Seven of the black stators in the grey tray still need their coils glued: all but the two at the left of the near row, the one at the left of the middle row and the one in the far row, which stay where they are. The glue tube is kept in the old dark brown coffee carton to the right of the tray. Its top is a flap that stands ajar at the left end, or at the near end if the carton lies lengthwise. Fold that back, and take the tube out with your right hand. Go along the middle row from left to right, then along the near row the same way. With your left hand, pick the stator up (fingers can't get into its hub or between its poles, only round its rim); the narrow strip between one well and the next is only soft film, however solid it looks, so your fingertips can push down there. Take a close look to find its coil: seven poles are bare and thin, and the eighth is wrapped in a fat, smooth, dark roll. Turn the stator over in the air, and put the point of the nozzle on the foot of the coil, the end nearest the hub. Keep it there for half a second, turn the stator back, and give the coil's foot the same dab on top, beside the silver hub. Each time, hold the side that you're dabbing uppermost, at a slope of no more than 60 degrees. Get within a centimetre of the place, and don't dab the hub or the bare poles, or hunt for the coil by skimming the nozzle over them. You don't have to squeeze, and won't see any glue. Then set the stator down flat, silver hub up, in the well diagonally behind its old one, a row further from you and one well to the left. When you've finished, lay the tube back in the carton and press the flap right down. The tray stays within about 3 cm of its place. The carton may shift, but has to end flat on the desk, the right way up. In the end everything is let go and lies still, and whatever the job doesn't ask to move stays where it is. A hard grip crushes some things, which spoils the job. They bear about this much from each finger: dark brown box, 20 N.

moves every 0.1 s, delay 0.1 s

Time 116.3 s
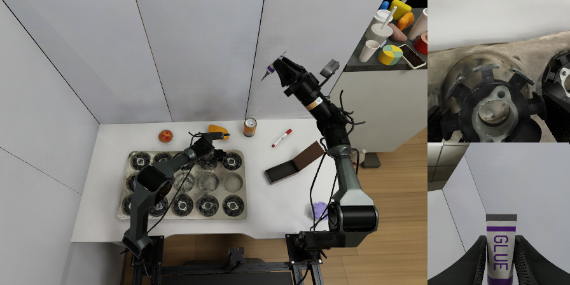C560 R547612382435458563550539577023 L491756377500596528600500499082

R522468495498495513490 L492534501
R510476492499494509490 L492529501499500503490
R498484489500493506490 L492526501499500503490
R490490488500493504490 L491519500498500503490
R488492488500493503490 L491513498498499503490
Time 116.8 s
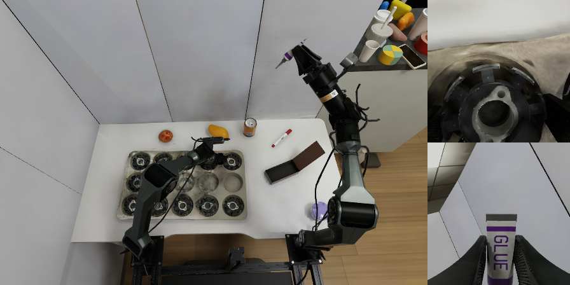C560 R556606384440453565548544575023 L491765378500596529600500499082

R487492488501493503490 L491510497498499503514
R487491487501493503490 L491508497498499502512
R489492489501494502490 L491508497498500503507
R491493490501495501490 L490509496497500503500
R494495491502497500490 L491508496498500503500
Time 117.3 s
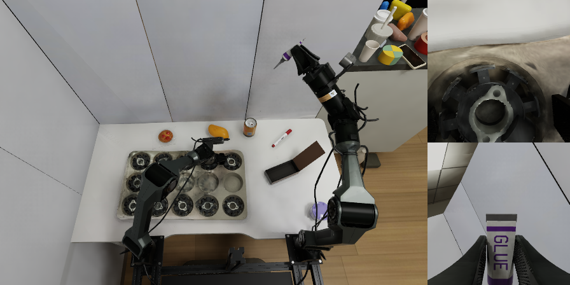C560 R554605383439453564544547577023 L491766378500596529600500500093

R496497493 L492507497498500503500
R498498496 L495491496498500502500
L498474496
L500461496
L500460486500500500507
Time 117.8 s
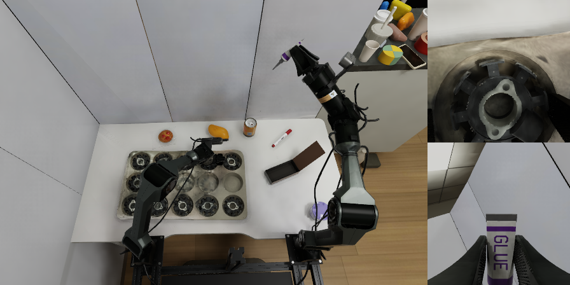C560 R553604381438452562543546578023 L488762377496596527600504500093

L499465474500500499507
L501479476
L498488470
L495490466
L492490461
